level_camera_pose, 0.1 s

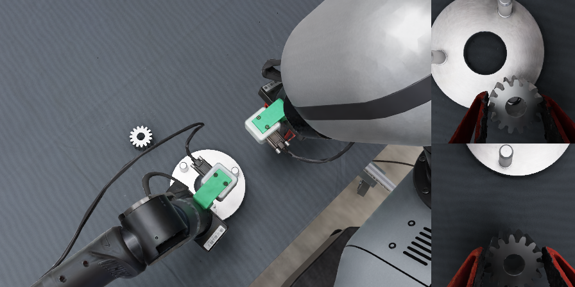R 105 733 265, -26 94 -21, -63 0 78, 42. L -21 747 123, 23 94 26, 75 0 -66, 42. Camera 805, 0 95 31, 100 0 0
R526683316474594479437500578042 L495687281523594526575500434042

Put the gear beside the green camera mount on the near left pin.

R526683316474594479437500578028 L495688281523594526575500434028
